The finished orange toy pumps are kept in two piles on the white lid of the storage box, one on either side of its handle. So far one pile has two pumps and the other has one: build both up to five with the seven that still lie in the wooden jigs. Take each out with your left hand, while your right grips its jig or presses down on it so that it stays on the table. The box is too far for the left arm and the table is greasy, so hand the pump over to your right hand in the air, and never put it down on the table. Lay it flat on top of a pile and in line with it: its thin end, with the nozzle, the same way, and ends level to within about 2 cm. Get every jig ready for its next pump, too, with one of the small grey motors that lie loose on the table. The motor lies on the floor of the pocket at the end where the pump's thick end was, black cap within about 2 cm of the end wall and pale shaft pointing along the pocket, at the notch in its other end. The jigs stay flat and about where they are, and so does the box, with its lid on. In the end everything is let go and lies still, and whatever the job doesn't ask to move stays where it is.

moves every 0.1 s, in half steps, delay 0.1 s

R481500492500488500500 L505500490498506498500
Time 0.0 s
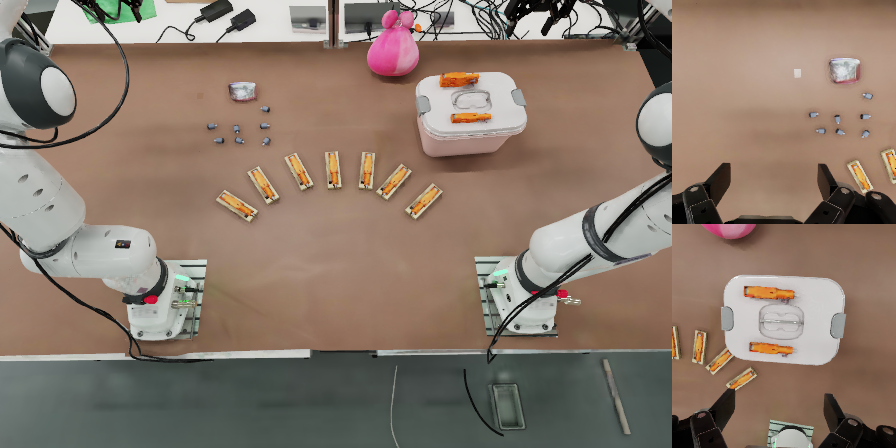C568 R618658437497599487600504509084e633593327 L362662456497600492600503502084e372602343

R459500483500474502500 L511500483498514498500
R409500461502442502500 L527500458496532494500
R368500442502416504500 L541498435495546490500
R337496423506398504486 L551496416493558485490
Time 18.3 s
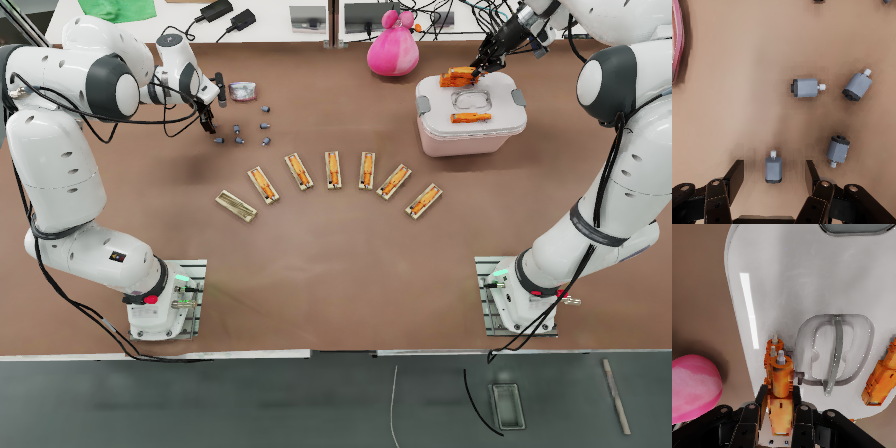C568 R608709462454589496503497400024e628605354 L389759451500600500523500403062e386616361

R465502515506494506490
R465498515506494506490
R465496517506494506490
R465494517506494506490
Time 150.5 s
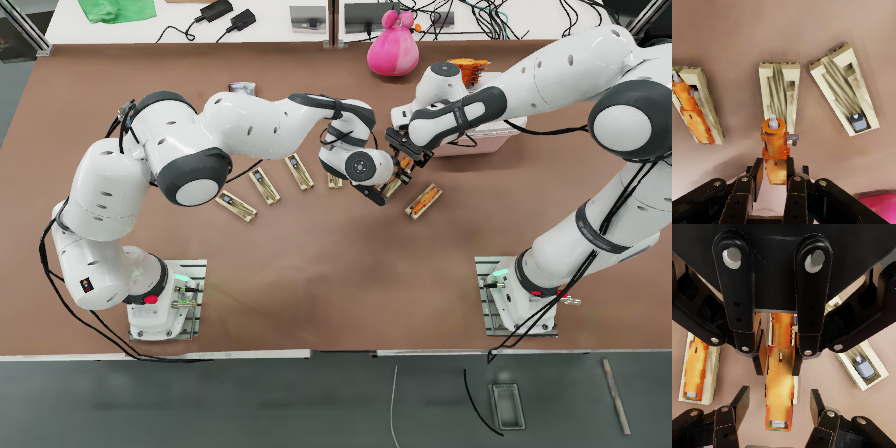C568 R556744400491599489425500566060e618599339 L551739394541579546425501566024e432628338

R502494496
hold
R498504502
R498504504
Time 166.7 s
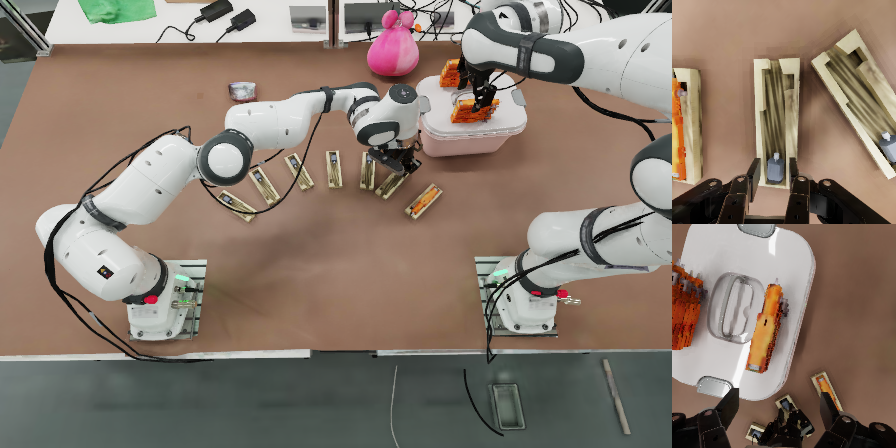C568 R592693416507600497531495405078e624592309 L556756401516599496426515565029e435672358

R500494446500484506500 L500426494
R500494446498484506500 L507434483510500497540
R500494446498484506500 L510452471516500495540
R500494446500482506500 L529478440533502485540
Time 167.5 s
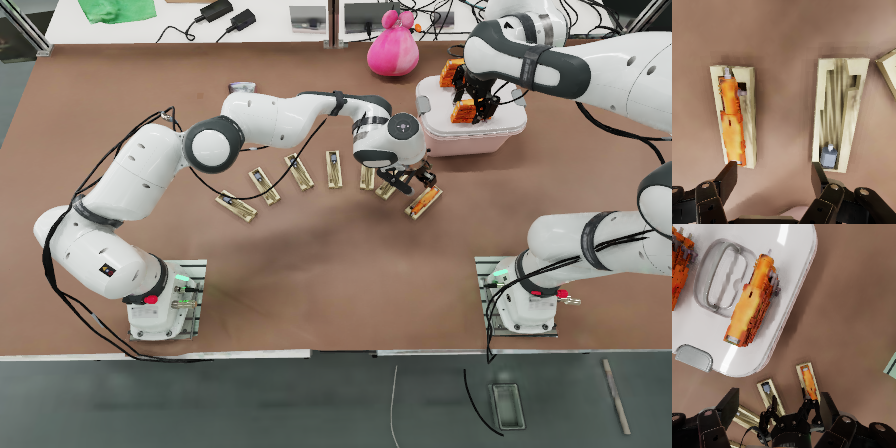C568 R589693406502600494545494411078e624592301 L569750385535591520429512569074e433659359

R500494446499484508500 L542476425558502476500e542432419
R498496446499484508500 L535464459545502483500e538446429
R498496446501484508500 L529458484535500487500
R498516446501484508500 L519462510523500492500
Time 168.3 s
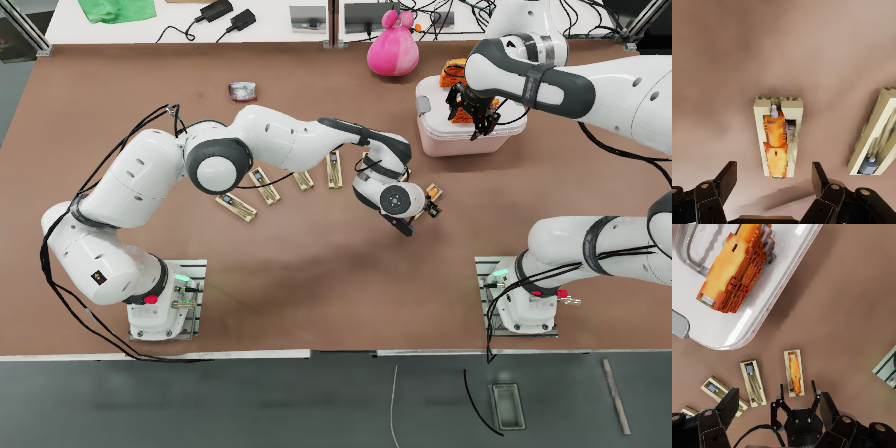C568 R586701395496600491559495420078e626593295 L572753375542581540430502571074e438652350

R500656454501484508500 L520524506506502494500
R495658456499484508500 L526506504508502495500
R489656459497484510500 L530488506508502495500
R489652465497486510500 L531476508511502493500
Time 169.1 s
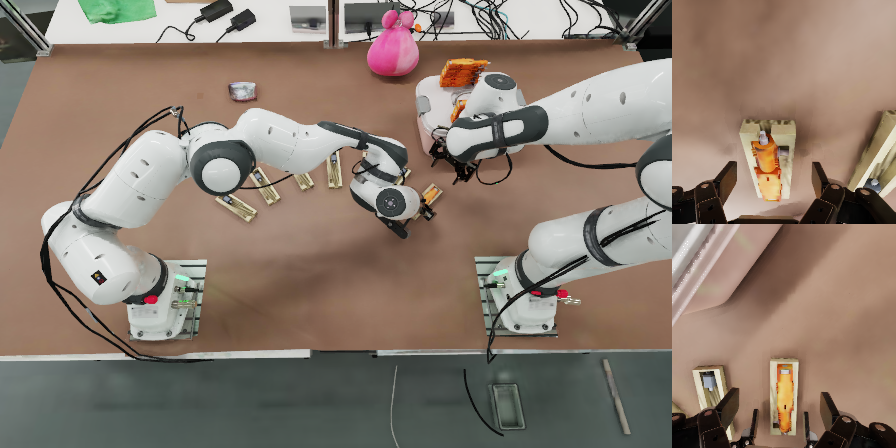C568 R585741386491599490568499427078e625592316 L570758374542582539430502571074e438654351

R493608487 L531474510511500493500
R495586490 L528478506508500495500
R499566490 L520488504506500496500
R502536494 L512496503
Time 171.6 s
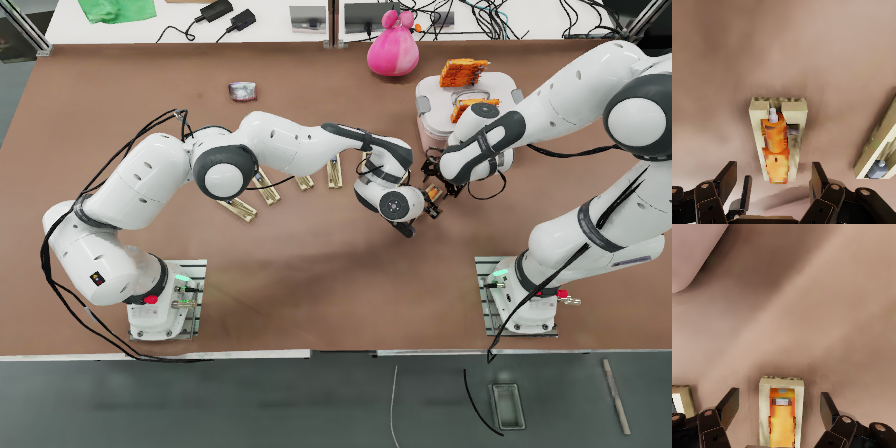C568 R583760384490599490570500428078e624597338 L575755376545579543430501571074e439655349

hold
hold
hold
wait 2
L498500498500502502462
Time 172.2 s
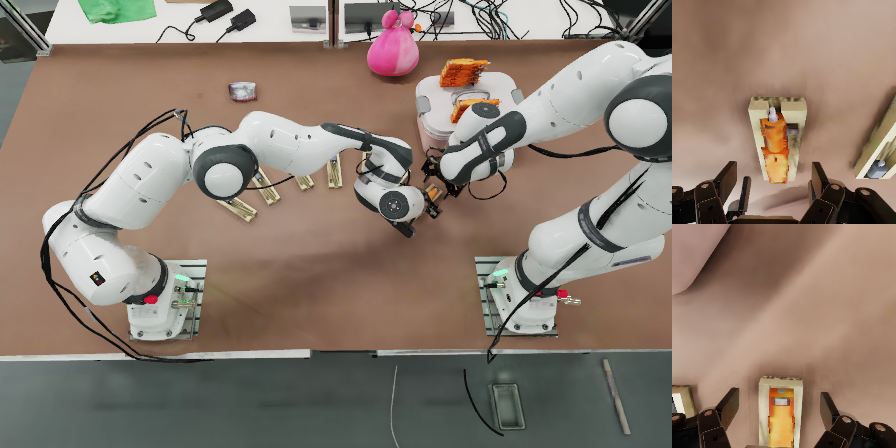C568 R584760384490599491570500428078e624597338 L575755376545579543430501571074e439655349

R500498498 L498498500500500502462
R500498498498500500460 L498502500500500502463
R500498498498500500460 L498506502500500502479
R500498498498500500460 L498508500500502502494
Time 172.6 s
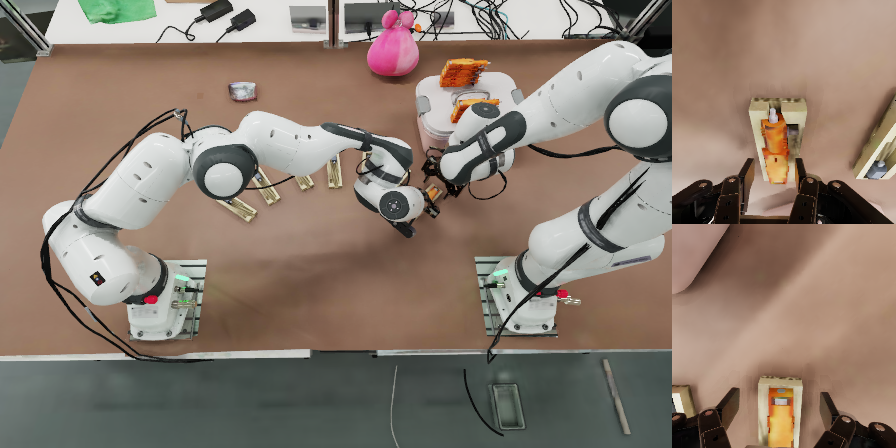C568 R584760384490599490570500428063e624597338 L574755376544579543430501571037e439655349

R500500500500500500460 L500510500
R498500500500500500460 L500512500
R498500502500500500460 L502514500
R498500502500500500460 L502516500
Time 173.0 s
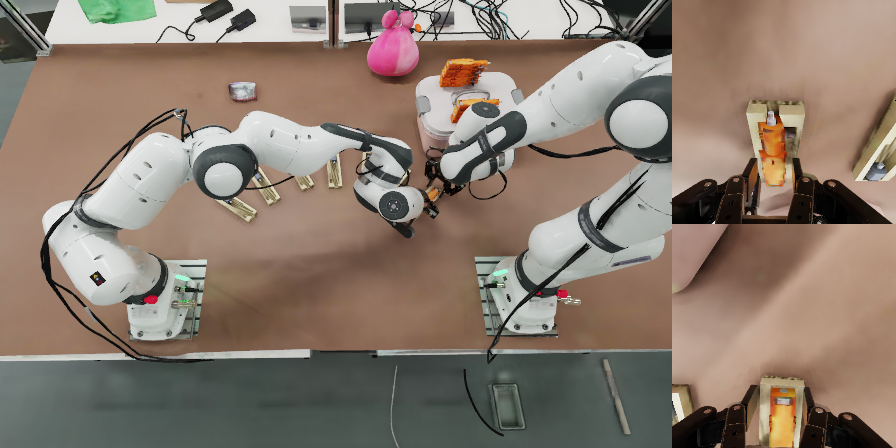C568 R584759384490599490570500428045e624597338 L574756375544579543430501571036e439655349

R498500502500500500460 L502518502
L504518502
L504520504
L504520504
L504520504
L504512504500500500464
L504504504500500500464
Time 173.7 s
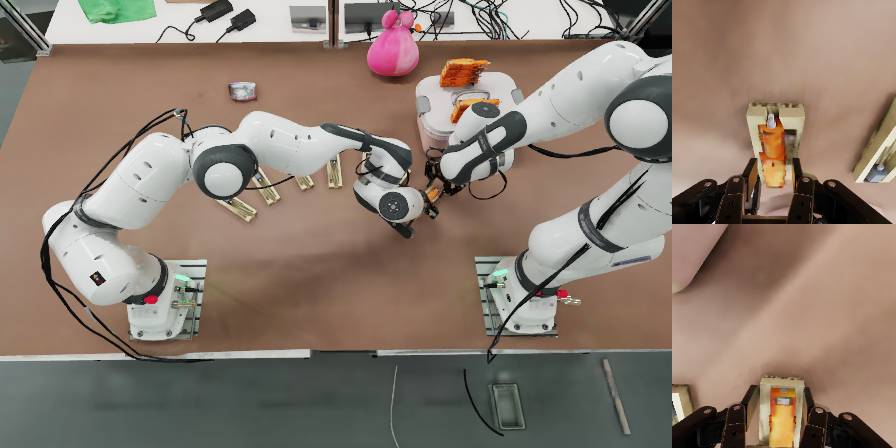C568 R584759383490599490570500428045e624597338 L574756375544579543430500572035e439655349

L504504502500500500465
L502506504500500500477
L502498504500500500477
L502488504500500500477
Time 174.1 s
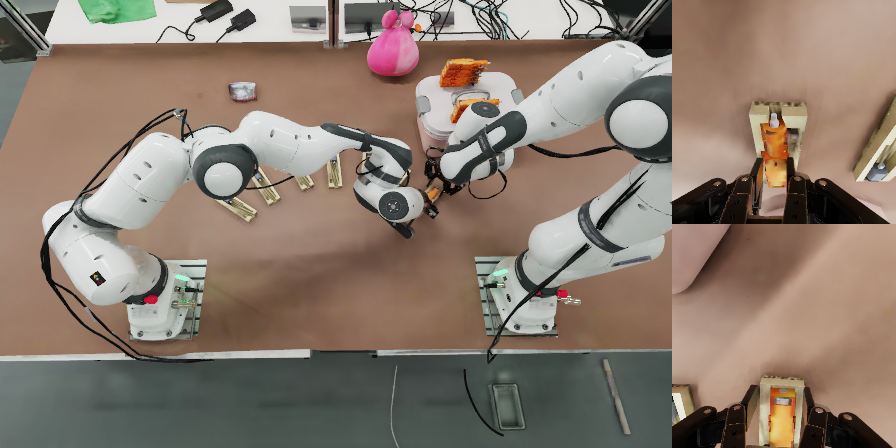C568 R584759384490599490570500428045e624597338 L574756375544579542430501572024e439655349

L502464504
L502440504
L502442502
L498458500
L494480498
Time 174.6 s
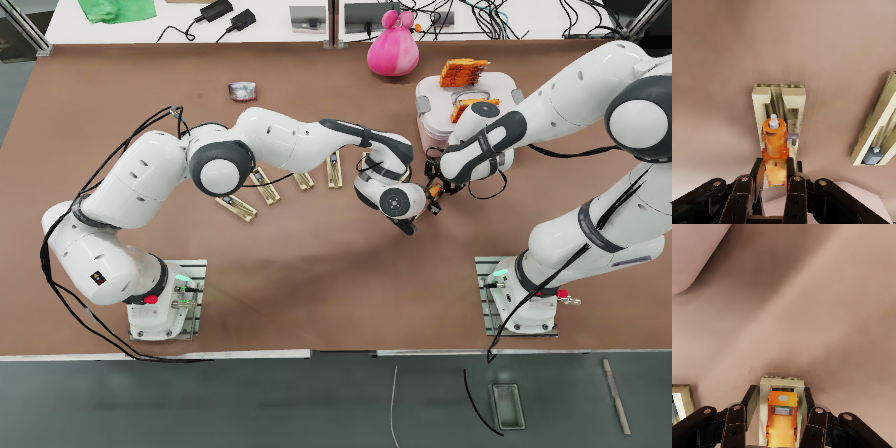C568 R584759384490599490570500428045e624597338 L575749376546578543431501572024e438653349

L492498493
R500502498500500500515 L492504493496498504490
R500502498500500500515 L494500494
R500502498500500500515 L496490496
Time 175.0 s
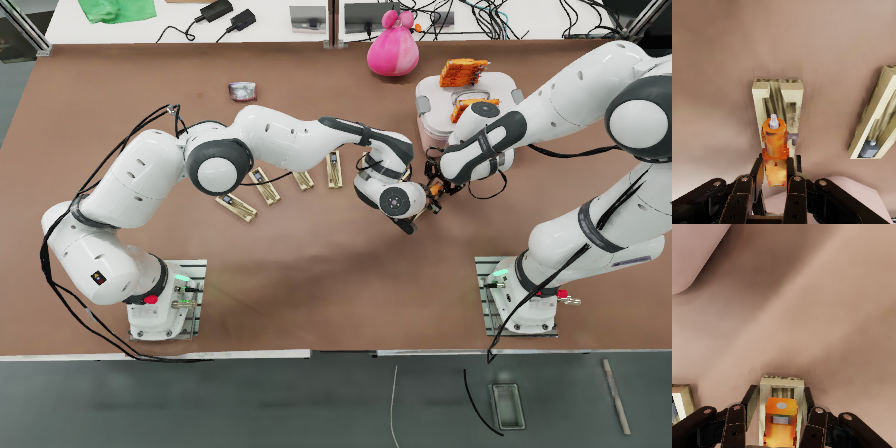C568 R584759384490599490570500428049e624597338 L575749376545578543431500572024e438652349

R500500498500500500511 L496480496
R498490496498500502500 L496464496
R496478494496500504500 L496450496
R493442491491498509500 L494446496
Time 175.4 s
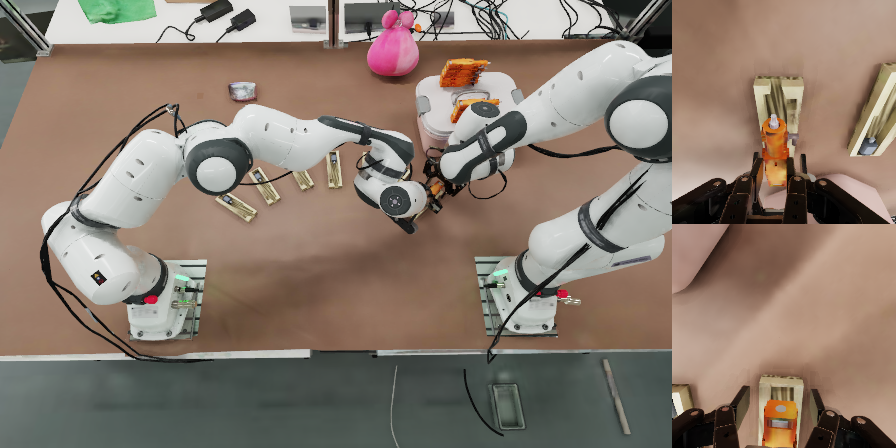C568 R583759383490599489570499428060e624596335 L575746376546578544431500572024e437650349

R489408491487496515500 L492448495
R492392495489496517500 L492464495
R496390498493496517500 L490478493
R500422498497498512500 L492492493496500504490
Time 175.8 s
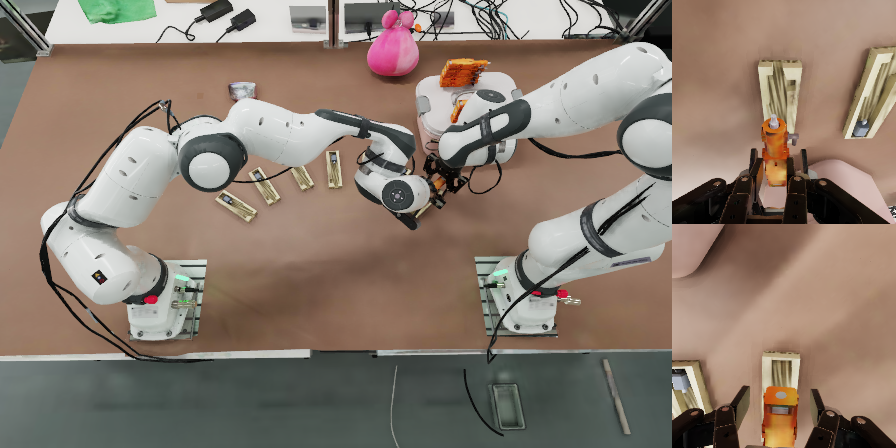C568 R581747381485597480570497429060e624594326 L575740376546577544430500572024e436647349

R502456498501498508500 L492500493494500504490
R502486502502498506500 L494500494494498504490
R502504500502500506500 L494498494494498504490
R502508498500500506500 L496496494
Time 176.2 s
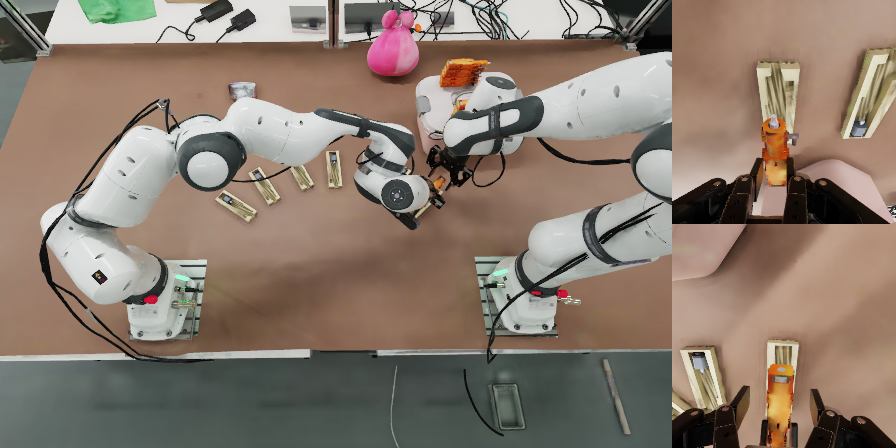C568 R581742381484597481571498429060e624592318 L575740376545578544431500572024e436647349

R500508500500500506500 L496496494
R498506504502500506500 L496496494
R498504504502500506500 L498494496
R498504504502500506500 L500494500
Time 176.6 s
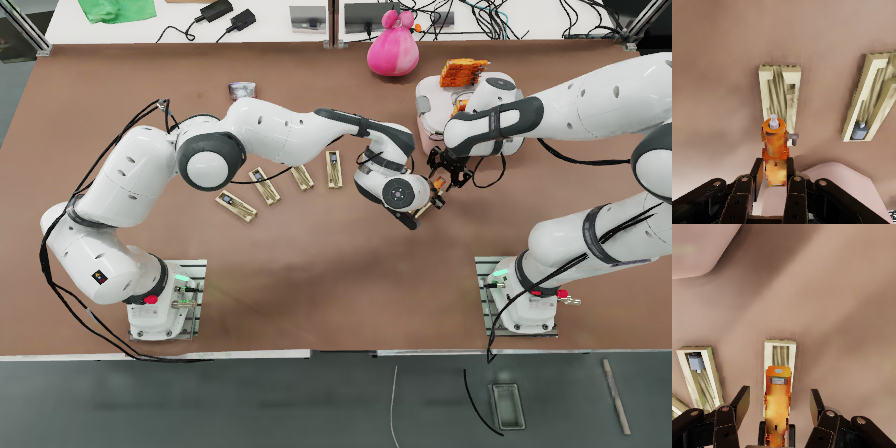C568 R582742380484597480571497429060e624592318 L574740376544579542430501572024e436647349

R498504504502500506500 L500496500
R500504504
R500504506
R500504504
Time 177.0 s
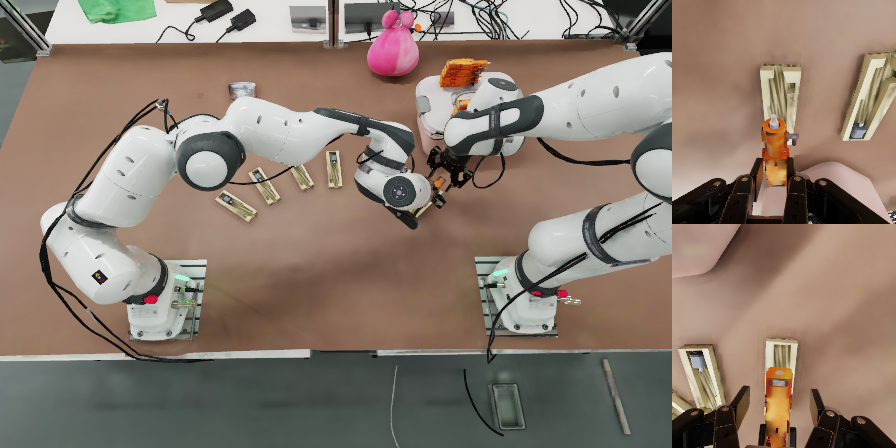C568 R582742381482596481571499429060e624592318 L574740376544579542430501571024e436646349

R500504502
hold
hold
hold
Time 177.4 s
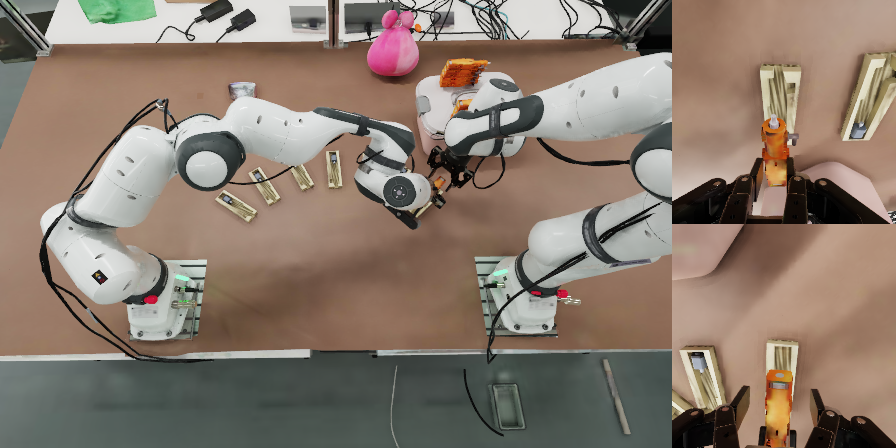C568 R582742381482597481571500429060e624592318 L574740376544579542430501571024e436646349

hold
R498504502498502502460
R498506502498506502460
R498504502498504502460
R500502502500502500460
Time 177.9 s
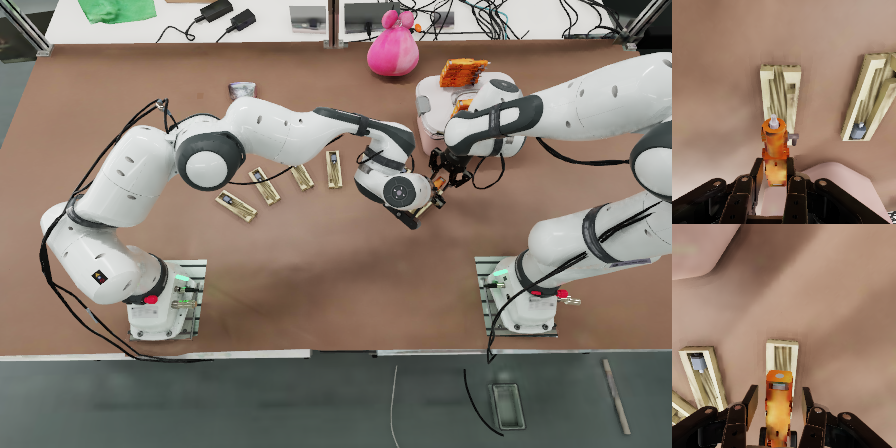C568 R581743381481596481570500428029e624592318 L574740376544579542430501571024e436646349

R500500502500500500471
R502500500500500500477
R502500500500500500477 L500500502500500500521
R502500500500500500477 L500500502500500500521
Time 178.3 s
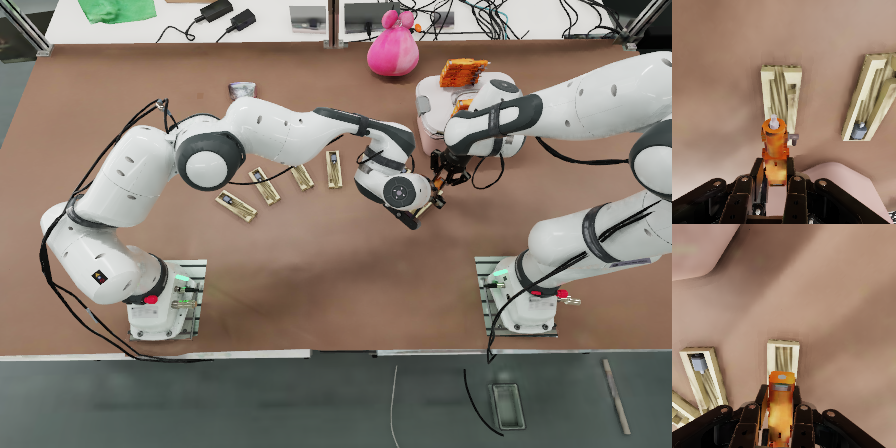C568 R581743381481596481570500428024e624592319 L574740375544579542430501572024e436646349

L500500502500500500521
L500498502500500500513
L490482493
L481466484
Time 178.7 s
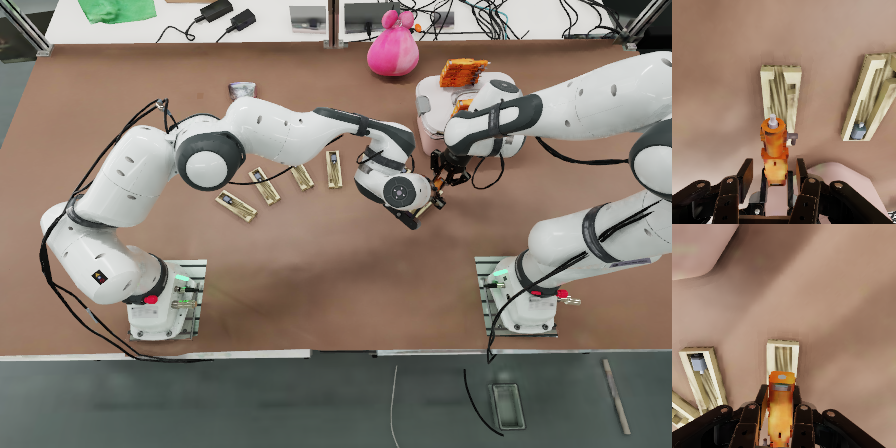C568 R581743381481596481570500428024e624592319 L574740375544579542430501572044e435645349

L472452476
L462444471500498498500
R500498500 L445460488489480491500
R498496498 L431480505477462484500
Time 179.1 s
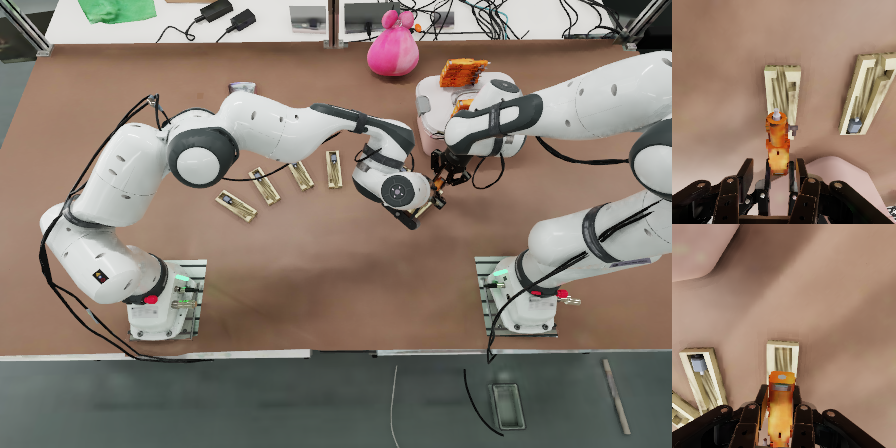C568 R582743381481596481570500428024e624592319 L572733373545579542429502571044e432640349

R500470502500496500490 L398496526458434475500
R500446504500492500490 L373502538444414466500
R506398521500466500490 L356500543439402459518
R513354539500440500490 L350494541437398459518
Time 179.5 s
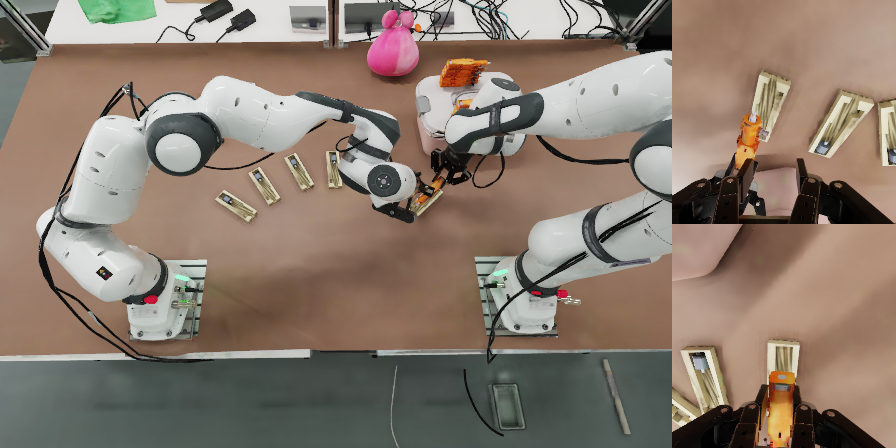C568 R581740381480596479573500432024e625592317 L557734380540583540410526535044e424632352

R525326562502408498490 L351490537441396461517
R534318579504386498490 L355488531443396461505
R538326585504378498490 L359486527445394464500
R536338585502376496490 L364486526446394466500
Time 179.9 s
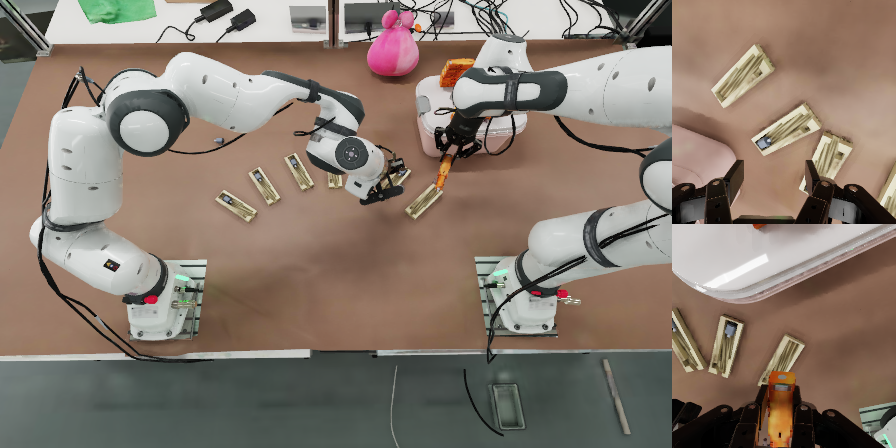C568 R584716392491596474598503479024e626591311 L535735388535587534414544474062e412622355

R536354583502378496490 L365484528448392466500
R532368583500380496490 L367484530452392468500e431432463
R530402585500380494490 L369482532454390468500
R527432586500382494490 L369482534456388471500
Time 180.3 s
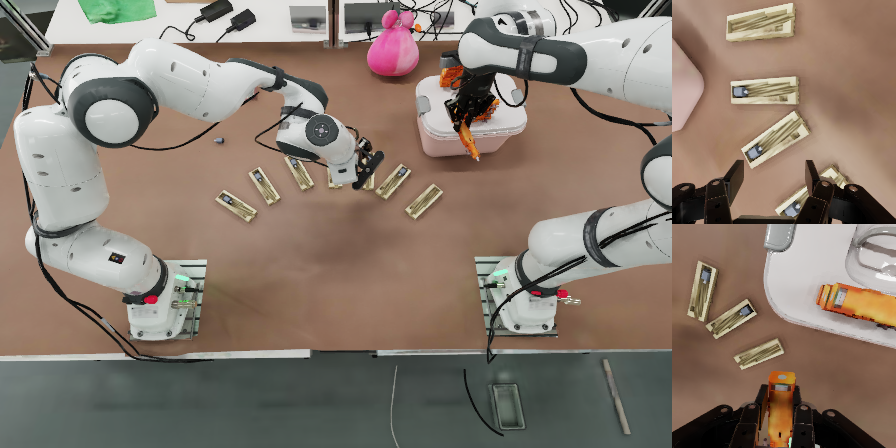C568 R589695404507597477590503543024e627592313 L514735394529591528451539422062e401614352

R525470586500382494490 L371480538460386473500
R524494584498382494490 L371480540462386473500
R523506586500382494490 L373480540464386475500
R523510590504382494490 L375480540466384475500
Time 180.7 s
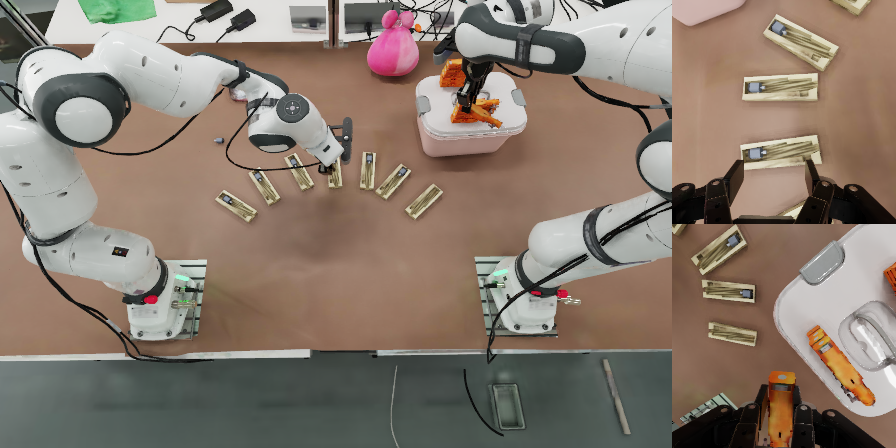C568 R593692416519597486548503588024e627592318 L493735402524595522508521403062e393607348

R522510584506392496490 L376478541468384477500
R518510574506404496490 L380478541469382480500
R514510549506432494490 L382478543471382482500
R512510529505456492490 L382478545473382484500
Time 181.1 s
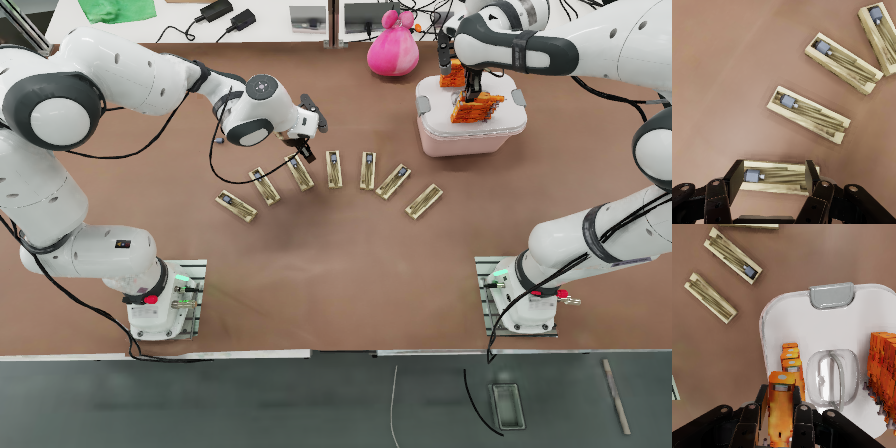C568 R596695427521598499498502600024e627592321 L473735408520597516564500423062e386603343

R505508512505482492490 L380478545475380488500
R502504504504496494490 L378480547477380490500
R502500504504500494490 L380478547478380494500
R502496504504502494490 L378478551478380496500
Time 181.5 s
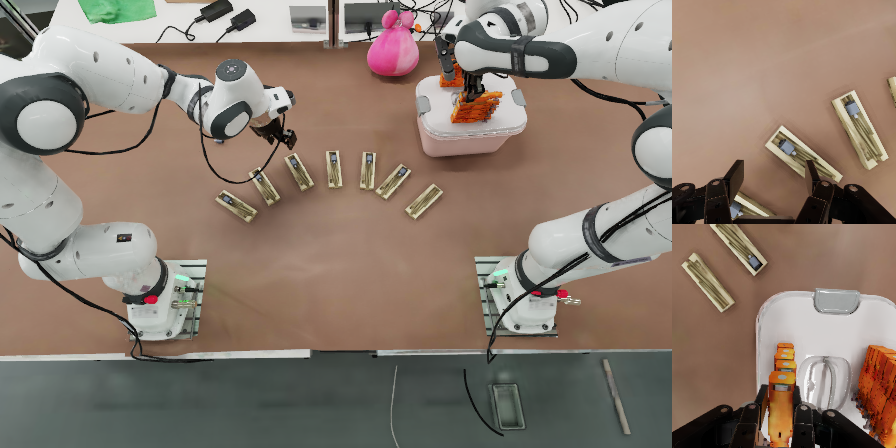C568 R596697427521598500491502600024e627592322 L453735415516598512596487476062e382600338

R502500506504502494490 L376478553480378496500
R502506506504502494490 L375478555482378499500
R502504506504502494490 L377480557484378501500
R502502506504502494490 L377480557484378501500
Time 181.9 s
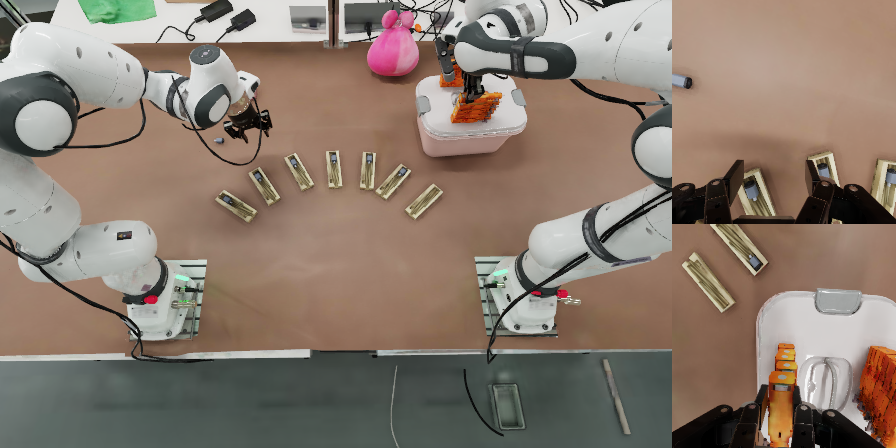C568 R596698427521598500491502600024e627592322 L433735421510599507591488539062e380599336

R501496508506502494490 L381482559486376503500
R501494508506502494490 L383484563486376503500
R504492506506502494490 L385506565488378505500
R502494504504502494490 L384528567489380507500
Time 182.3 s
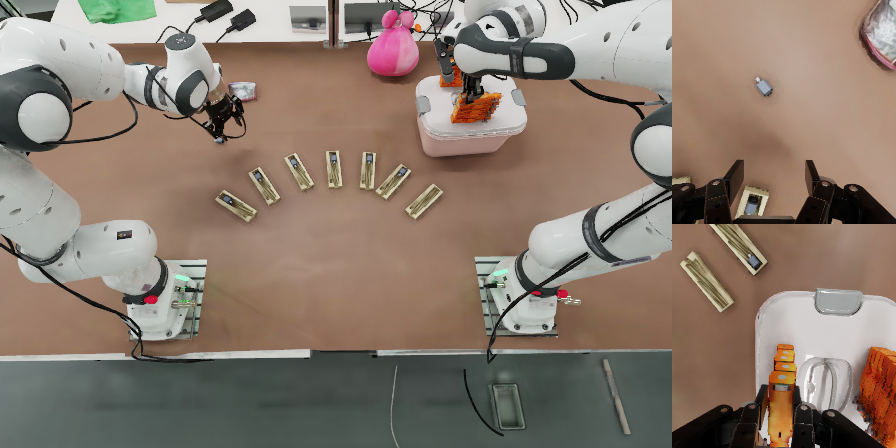C568 R596699428522598501490502600024e627592322 L413735427505600502549495587062e376599337

R502494502 L399564564493396508500
R502496502 L415592562493410508500
R502496500 L452606552498442506500
R502496500 L482608549502466504500
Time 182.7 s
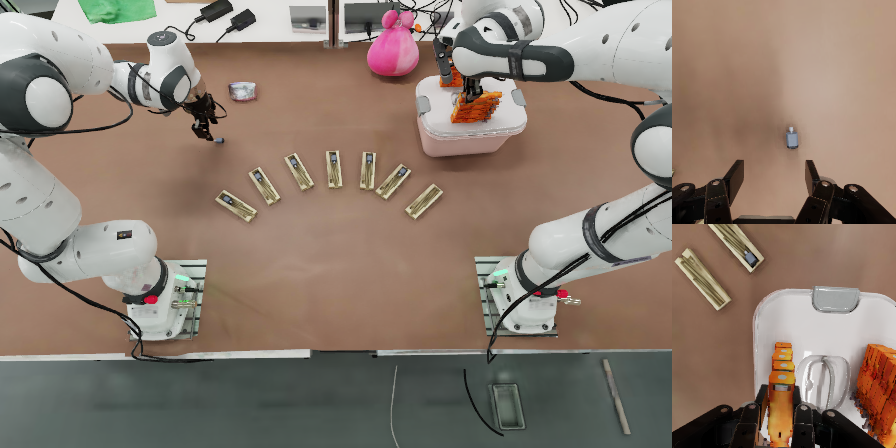C568 R596698428524597502491500600024e627592322 L396745431501600498502502600062e373602344

L509590541504488502500
L519570536506500502500e515542561
L517538535508502503500e517528537
L511516535508502505500
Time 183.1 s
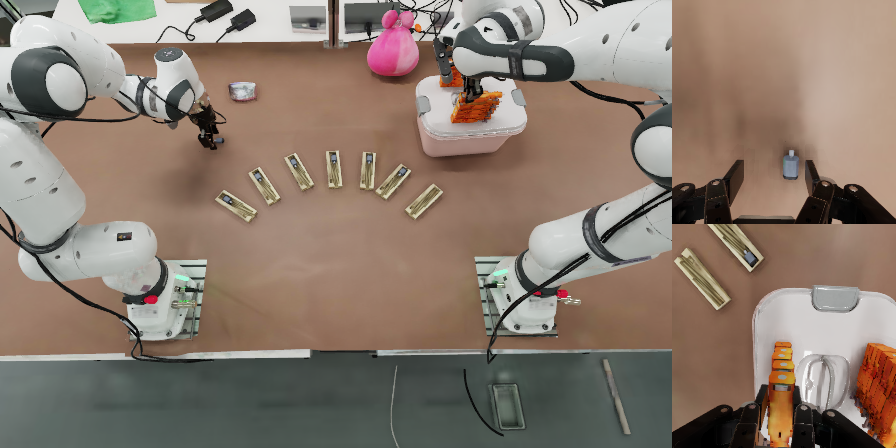C568 R596698428524597502491500600024e627592322 L397757431502600496497504600062e372608353

L507506535508502505500
L505504535508500503500
L504504532508500503500
L504504530508500503500
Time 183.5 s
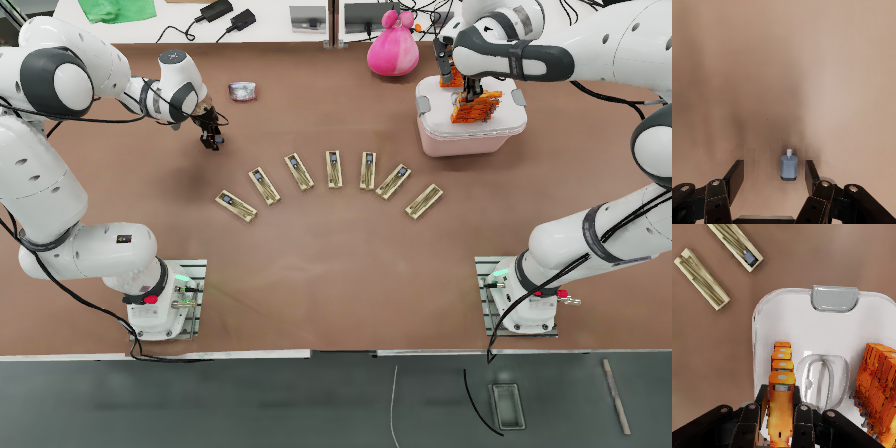C568 R596698428524597502491500600024e627592322 L397758432501600497498503600062e373609354

L504504530508500503500
L506504531508500503500
L506504529508500503500
L504506524506500502500
L503506518
L501504510
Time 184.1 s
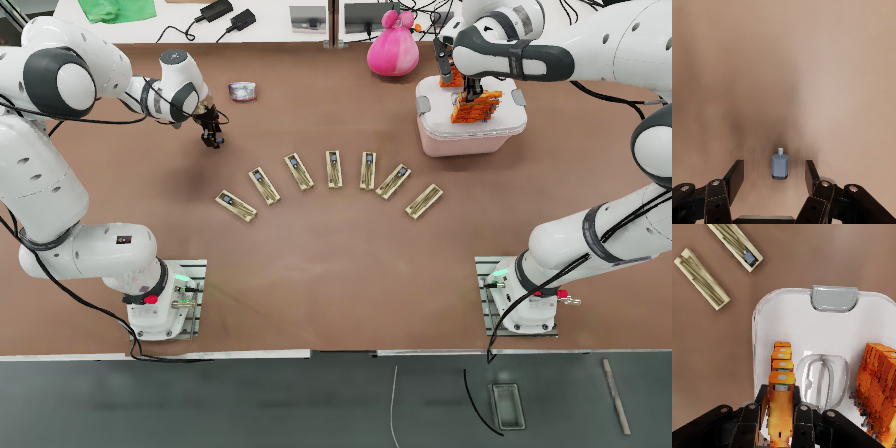C568 R596698428524597502491500600024e627592322 L398758435501600500498500600062e374609355

L500502506
hold
hold
L498496498
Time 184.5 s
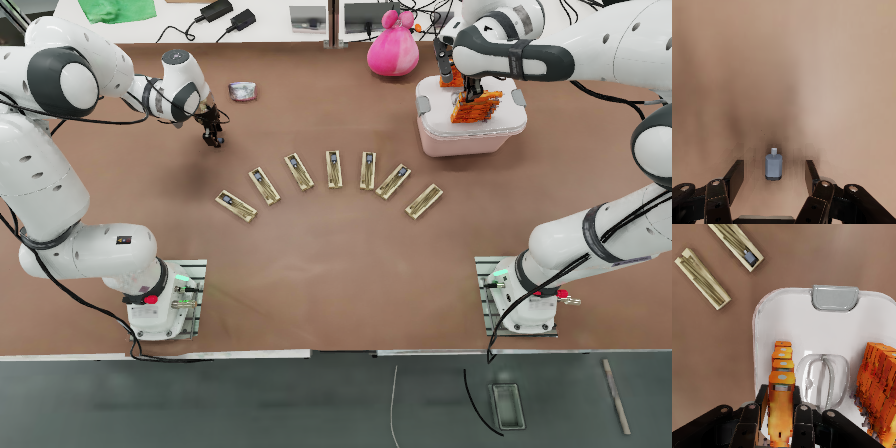C568 R596698428524597502491500600024e627592322 L398758436500600500498500600062e374610356

L498496498
L498496498
L498496498
L498496498
L498496498
L498496498
L498496498
L498496498
L498496498
L498498498
L498498496
L498498496
L498498496
L498498496
L498500496
L498500494
L498500494
L500500496
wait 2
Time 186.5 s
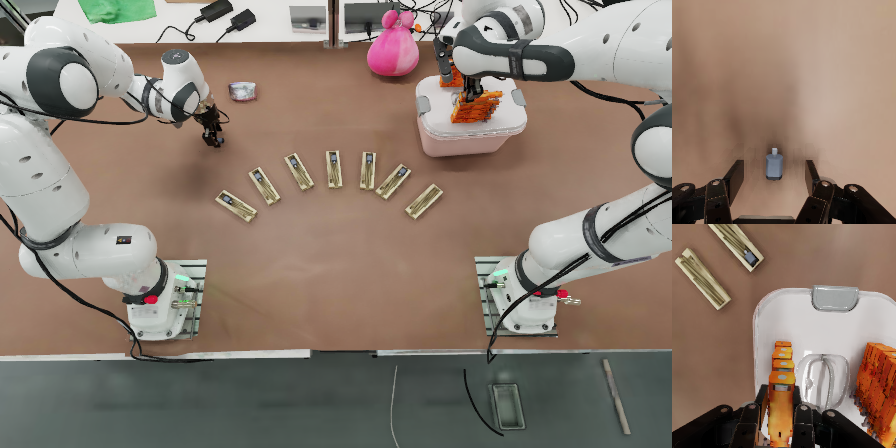C568 R596698428524597502491500600024e627592322 L398758436500600500498500600062e374610356

hold
R500506500 L500506500500502500476
R500510498 L500512500500504500476
R500514498 L500516500500504500476
R500518500 L500518502500504500492
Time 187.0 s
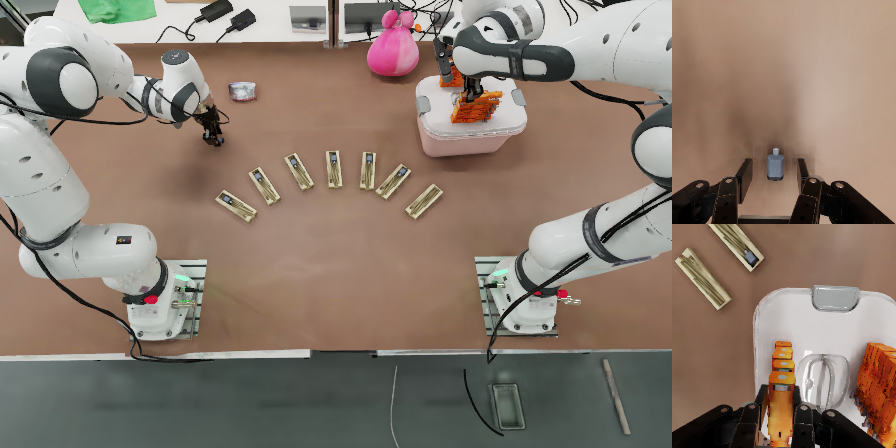C568 R597698428524597501491501600024e627592322 L398759435500600500498500600038e374610356

R498520502 L502518504
R498520504 L501516508
R498518506 L501514508
R495516510 L501514508
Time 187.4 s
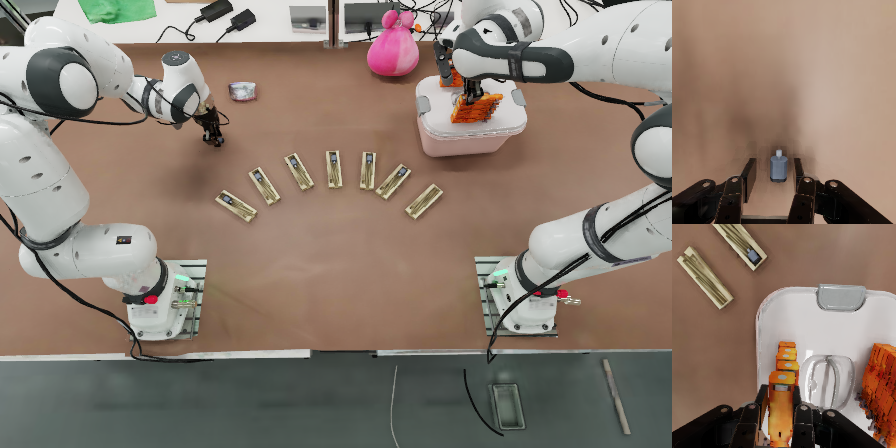C568 R597699427524597500491502600024e627592322 L397759435500600499499501600038e374610356

R495514512 L501514508500502500462
R495512512 L501514508500502500462
R495512512504500502529 L503512508500502500463
R495512512504500502529 L505510510502502500479
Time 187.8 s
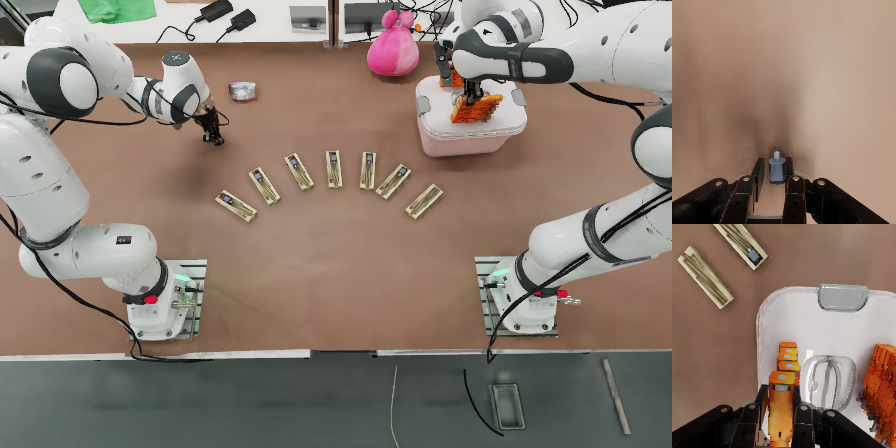C568 R597700427524597501491501600024e627592322 L397759434500600499499501600017e374610356

R497510510502500500529 L505506510502500498483
R500508506502502500520 L505504508500500498483
R500492506500502500508 L504480506500500500483
R498478504 L504458506
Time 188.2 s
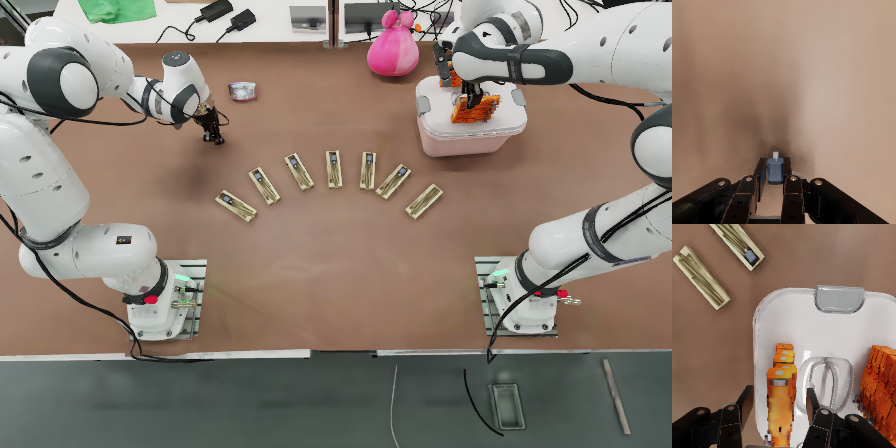C568 R596701427524597502491500600053e627592322 L397759435500600500500500600017e374610356

R500434504 L510422503500506498490
R500392502 L516390497498512498490
R500364498 L552390480496540496490
R501350492 L583404464494566494490
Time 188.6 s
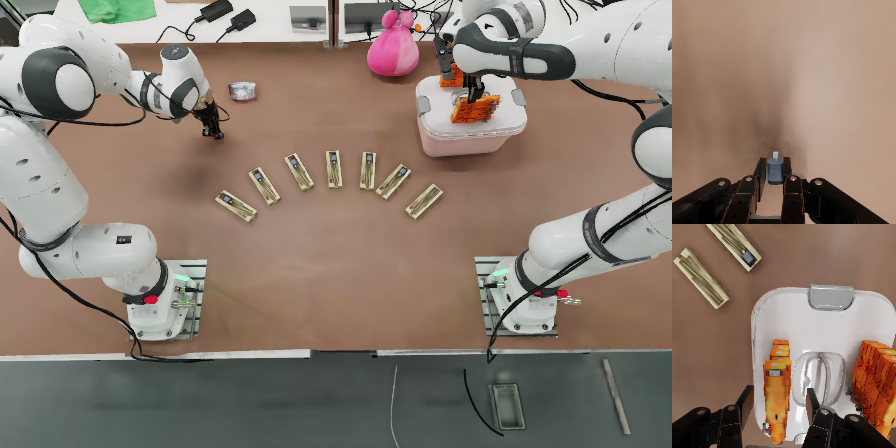C568 R597691430525597503492499600053e627592321 L399751437500600501507499600017e374608353

R499378488 L620442449495596490490
R495410484496498504500 L641474439495614488490
R493456481494498506500 L647492435497620486490
R493486481491496507500 L643496437497620486490
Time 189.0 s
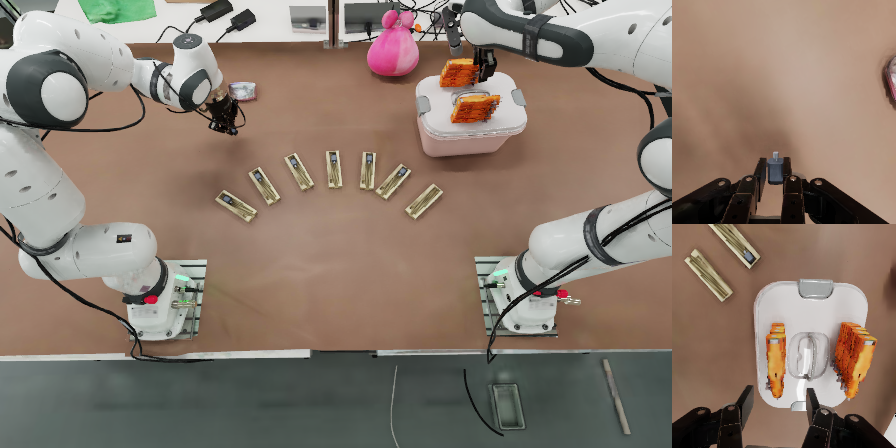C568 R597676430527596505493497600053e628592318 L419745432503600501558498581017e377605349

R491498481491496507500 L639496443499620484490
R491500481491496507500 L636496448501618484490
R491500481491498507500 L636494456503618484490
R491498481491498507500 L637494462507618485490e516520527
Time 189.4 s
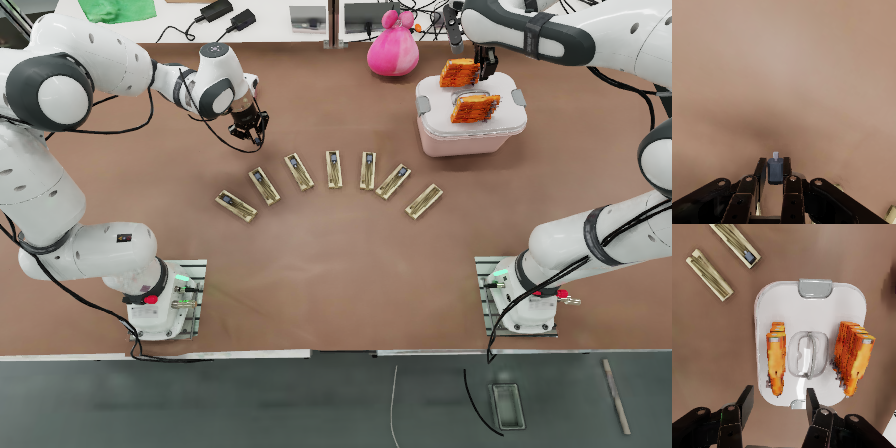C568 R597676430527596505492497600053e628592317 L440745423509600498595492531017e379606350

R491498481491498507500 L639494467509618483490e515524533
R491498483491498507500 L641494467511620483490
R495496486494498506500 L647496467513620483490
R497494490 L649496465515620483490
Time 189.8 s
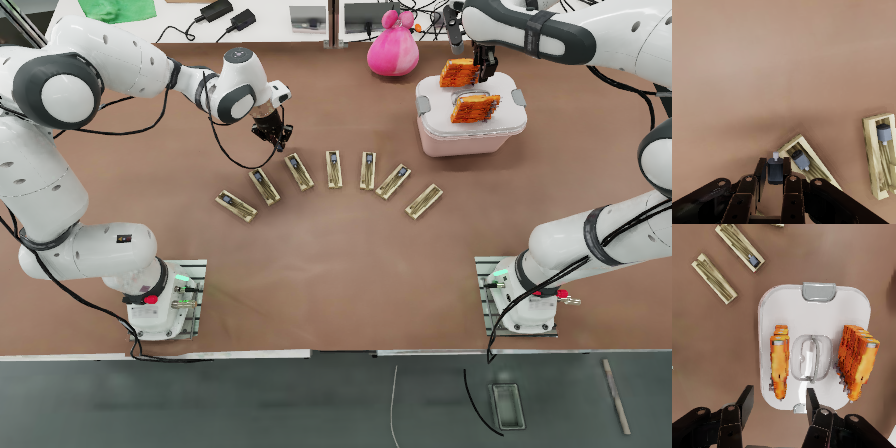C568 R597677429524597502492500600053e628592317 L460745417515599496594485469017e381610355

R496492494 L651496466516618481490
R496492496 L651496464516618481490
R498492498 L651496464517618481490
R500494498 L651496464519618481490
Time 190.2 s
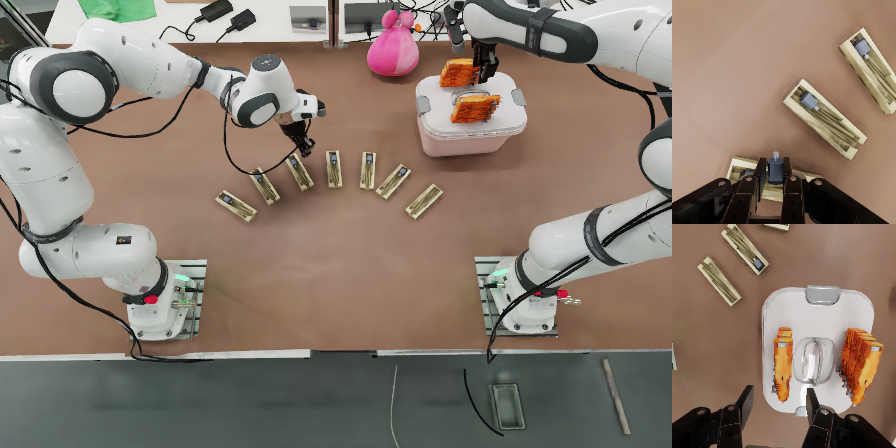C568 R596676428523597501492501600053e628592317 L481745412521598495556484419017e385616362

L649494463521618484490
L649494461521618484490
L647492463523616484490
L649492463525616482490
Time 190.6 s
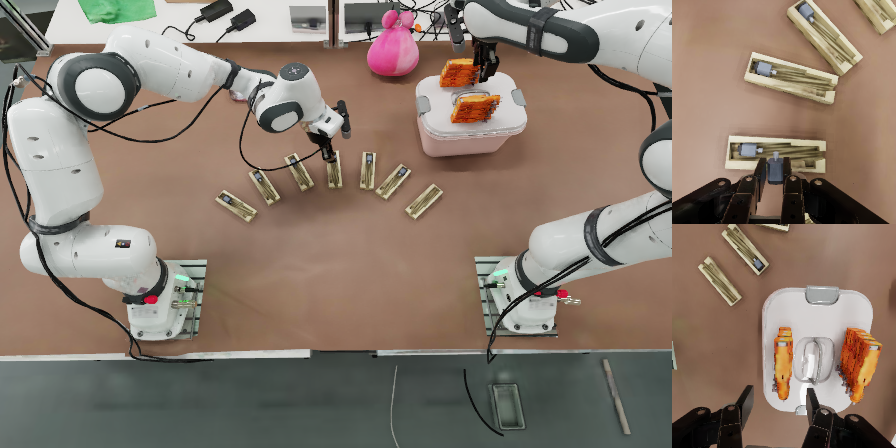C568 R596676428523597502492500600053e628592317 L503745406526596494498495400017e391626369

L649492463527616482490
L649494461527614482490
L649492461529614482490
L651492464531614482490
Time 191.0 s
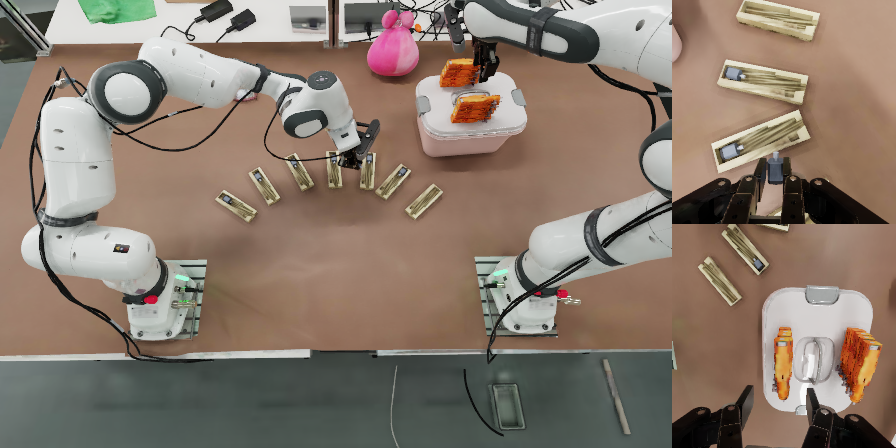C568 R596676428523597502492500600053e628592317 L524745399532595493442513420017e399637373

L651492464534614481490
L651490464534612481490
L651490464536610481490
L651490464538610479490
